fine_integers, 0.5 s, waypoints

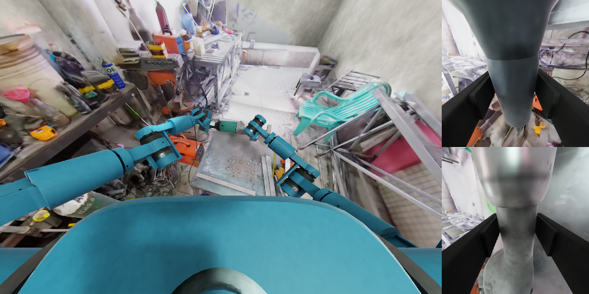R 660 -234 62, 51 -16 -85, -82 23 -53, 43. L 773 86 29, 55 -17 -82, -79 22 -57, 43. Base. Camera 63 -1 708, 59 0 -81, 0 -100 0
66040,-23369,6215,-16579,21868,-6404,4337,77322,8563,2917,-16282,21531,-6911,4330,0,0,0

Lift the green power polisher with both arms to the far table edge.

66071,-23389,6085,-16514,21876,-6428,0,77485,8536,2776,-16224,21566,-6896,0,0,0,3
